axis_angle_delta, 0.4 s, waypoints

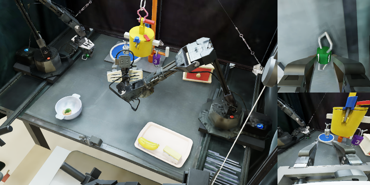R 10 18 192, 87 48 -8, 48 -88 -1, 50. L 189 334 14, 15 -6 -99, 28 96 -2, 24. Camera -772 -386 948, 62 26 -74, 39 -92 0

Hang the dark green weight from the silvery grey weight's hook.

right position: 0.0 0.0 0.0; gripper: 5.0
left position: -0.2 0.2 2.2; rotation: 0.79 0.58 0.23 0.7; gripper: 0.0
